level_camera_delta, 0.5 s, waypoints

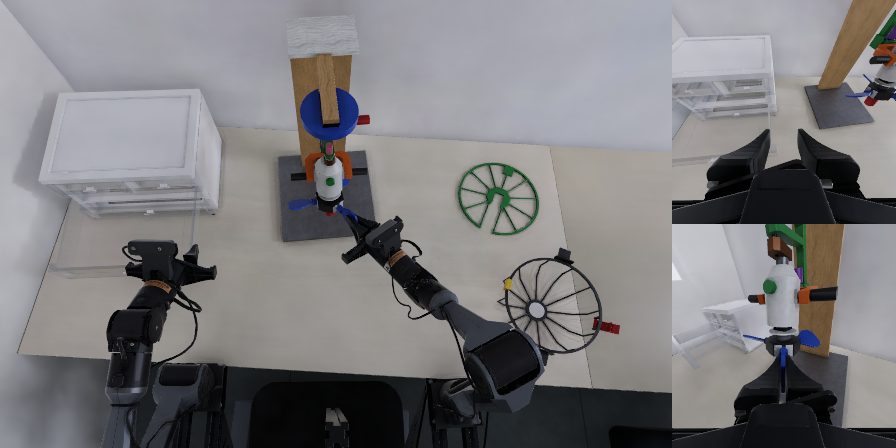R 53 876 364, -63 17 76, 78 14 61, 4. L -291 806 264, 3 63 78, 100 0 -4, 34. Camera 1088, 2 93 37, 100 -2 0

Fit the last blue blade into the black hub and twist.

R498501501499501502496 L500500500500500500499
